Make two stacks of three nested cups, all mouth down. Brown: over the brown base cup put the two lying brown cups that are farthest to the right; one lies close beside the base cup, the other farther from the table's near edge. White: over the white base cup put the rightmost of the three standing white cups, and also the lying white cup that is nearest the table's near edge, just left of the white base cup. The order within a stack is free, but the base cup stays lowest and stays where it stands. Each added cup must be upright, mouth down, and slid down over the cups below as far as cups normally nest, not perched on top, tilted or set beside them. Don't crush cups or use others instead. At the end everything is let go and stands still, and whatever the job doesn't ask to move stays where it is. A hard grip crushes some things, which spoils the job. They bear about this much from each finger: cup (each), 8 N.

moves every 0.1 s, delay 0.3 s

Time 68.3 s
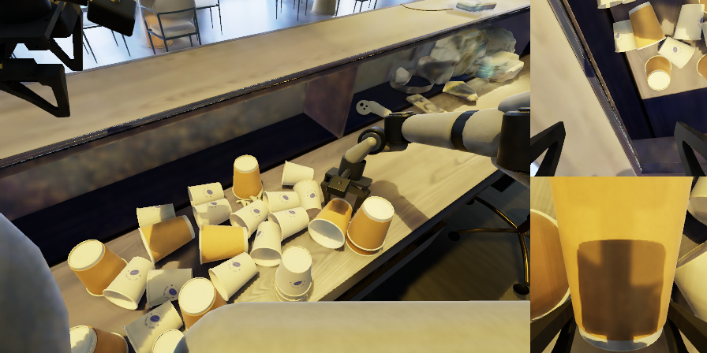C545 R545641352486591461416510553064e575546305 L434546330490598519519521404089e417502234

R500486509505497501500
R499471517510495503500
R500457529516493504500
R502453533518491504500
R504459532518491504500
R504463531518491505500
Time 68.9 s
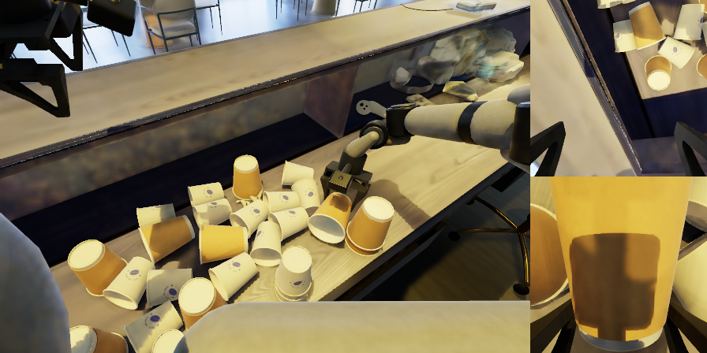C545 R544635356485593468413503550064e576542305 L434546330490598519519521404089e417502234

R505468531518491505500
R507472531518492505500
R508481530517492505500
R510486529517491505500
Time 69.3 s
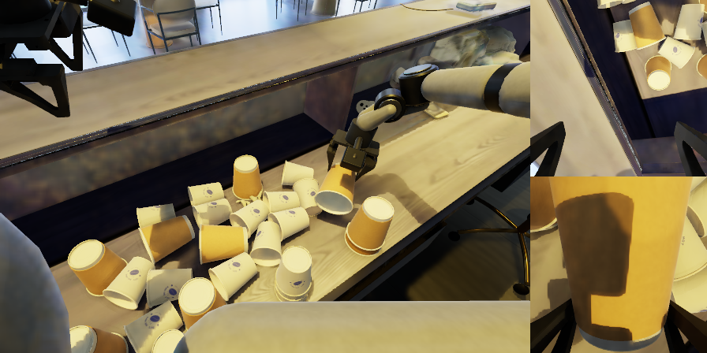C545 R546620368482598490408487537064e578533303 L434546330490598519519521404089e417502234

R511490524517491505500
R514496518516492504500
R512494511516493504500
R510489506517493504500
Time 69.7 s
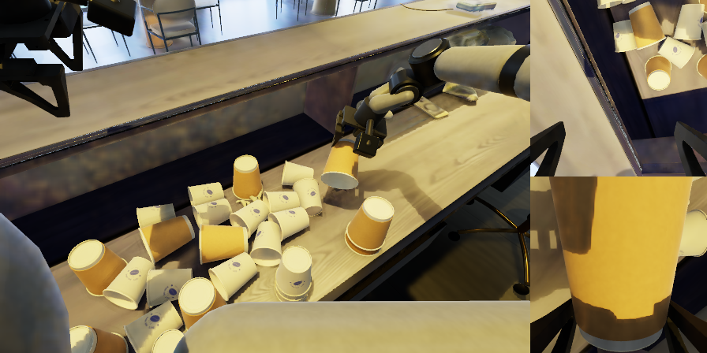C545 R549612381476596513405473519064e581531302 L434546330490598519519521404089e417502234

R511487497518492502500
R513486493518493501500
R510481488518493501500
R509478485519493500500
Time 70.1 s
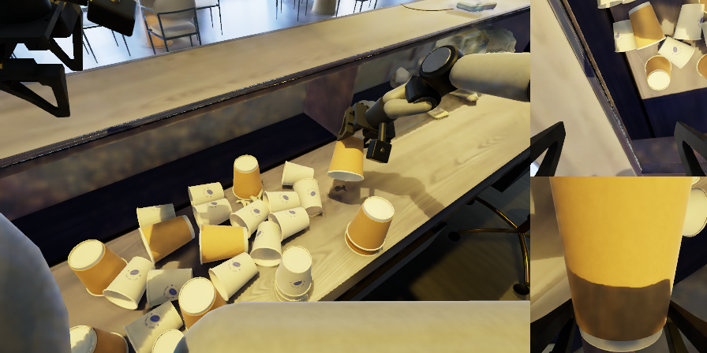C545 R552609384467589532406465500064e589530297 L434546330490598519519521404089e417502234

R508477479519493500500
R508476476518493500500
R507476473518494500500
R506475473518495500500
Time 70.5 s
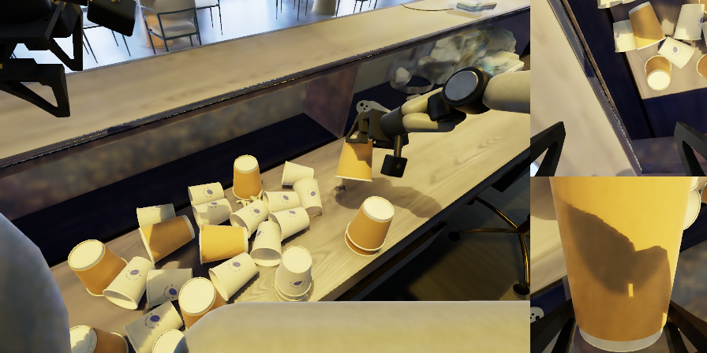C545 R554604377461578550408467480065e600525284 L434546330490598519519521404089e417502234

R504483482511496499500
R504483482511496499500
R501479477516495499500
R502484477512496500500
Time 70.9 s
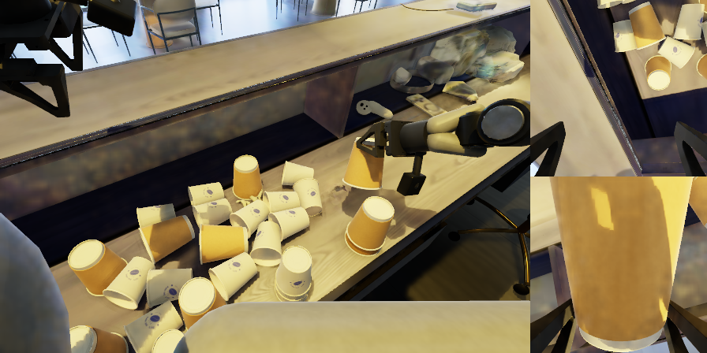C545 R556596365456564563410473466065e607519270 L434546330490598519519521404089e417502234

R505484479512496500500
R502480474515495499500
R501486477511496499500
R503489482511496499500
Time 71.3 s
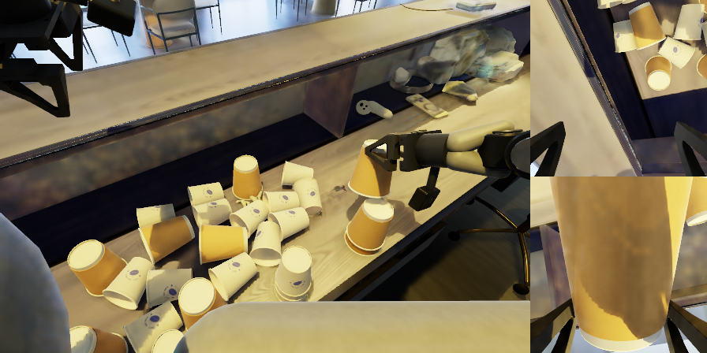C545 R556591356452553570412480456065e610516260 L434546330490598519519521404089e417502234

R501488482512495499500
R501493479509496500500
R501493487508498500500
R500497491507498499500
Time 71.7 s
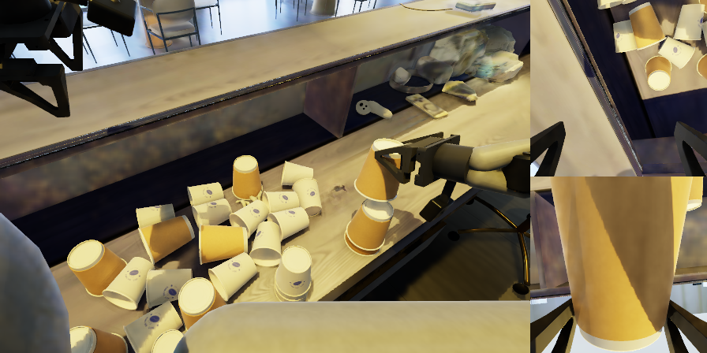C545 R556586347448540575416489448065e611514251 L434546330490598519519521404089e417502234

R500503491505498499500
R502505493504499499500
R503506495503499499500
R503505496503499499500
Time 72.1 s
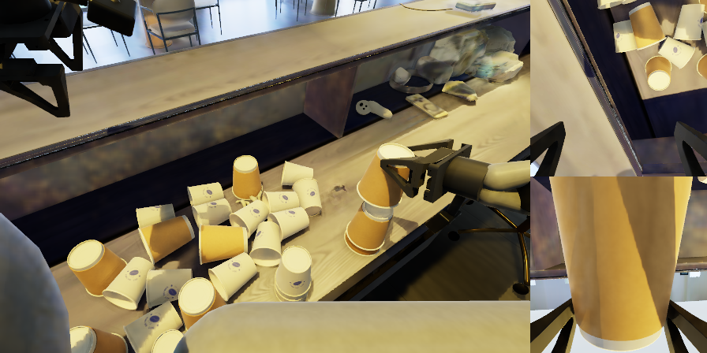C545 R556584341445532577418495443065e611514247 L434546330490598519519521404089e417502234

R504506496503500499500
R504507495502500499500
R503505497
R504503500
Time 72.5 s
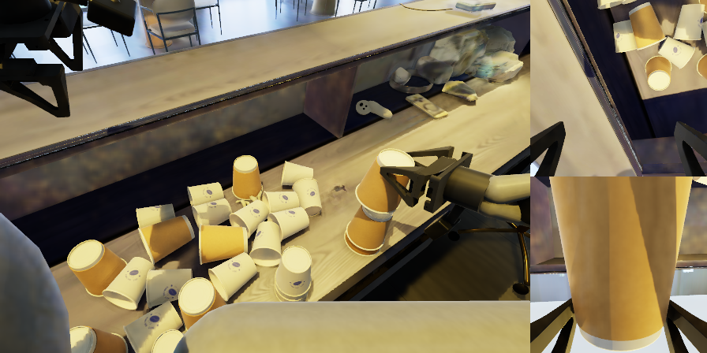C545 R555585338443528577419497441065e611515247 L434546330490598519519521404089e417502234

R504501502
R504502501
R504502501
R504502502
